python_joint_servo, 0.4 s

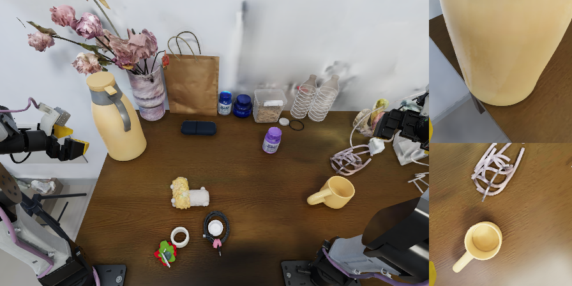R joints -40 76 97 -83 -5 -10, 220 -477 304, 41 -23 -88, -48 -87 1, 94. L joints 35 97 70 -46 53 63, 361 399 159, 60 -56 -57, -64 -77 7, 94. Camera -120 -1 698, 65 -4 -76, -3 -100 3
right.servo_j([-0.702, 1.332, 1.686, -1.448, -0.087, -0.175])
right.gripper.move(0.094)
left.servo_j([0.602, 1.688, 1.225, -0.807, 0.928, 1.107])
left.gripper.move(0.094)

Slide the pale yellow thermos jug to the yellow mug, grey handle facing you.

right.servo_j([-0.741, 1.332, 1.686, -1.448, -0.087, -0.174])
left.servo_j([0.597, 2.023, 1.446, -0.970, 1.212, 1.531])
